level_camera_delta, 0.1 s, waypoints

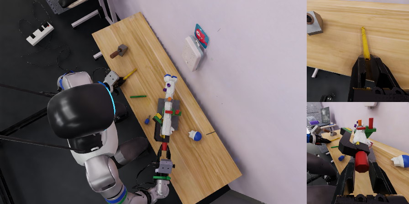R 48 963 69, 8 15 99, 99 7 -9, 22. L -153 1058 416, 66 50 56, 64 1 -77, 12. Camera 1067, 0 96 27, 100 0 0

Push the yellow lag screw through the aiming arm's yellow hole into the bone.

R500499501499500501478 L500480500500500500488
